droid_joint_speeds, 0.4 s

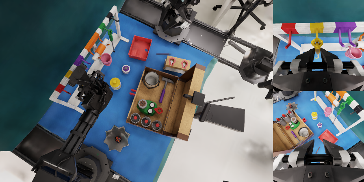R joints 41 -49 43 -42 80 70, 3 -254 281, 35 61 -71, 87 -49 1, 29. L joints 5 2 22 51 67 -104, 204 130 191, 77 1 -64, 1 -100 0, 16. Camera -118 201 891, 12 -22 -97, -87 -49 0

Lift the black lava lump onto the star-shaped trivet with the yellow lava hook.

[0.00, 0.00, 0.00, 0.00, 0.00, 0.00, 0.56, 0.00, 0.01, -0.01, -0.01, 0.01, 0.01, 0.53]
